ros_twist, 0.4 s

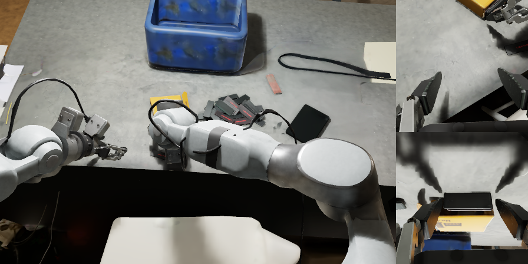R 715 47 18, 59 11 -80, -18 98 0, 74. L 627 191 60, 51 -30 -81, -51 -86 0, 74. Camera 145 1 850, 55 -5 -83, -3 -100 4

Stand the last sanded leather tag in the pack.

right_twist: {linear: {x: 0.001, y: 0.000, z: 0.001}, angular: {x: 0.00, y: 0.00, z: 0.00}}
right_gripper: {position: 0.075}
left_twist: {linear: {x: 0.000, y: 0.000, z: 0.000}, angular: {x: 0.00, y: 0.00, z: 0.00}}
left_gripper: {position: 0.074}
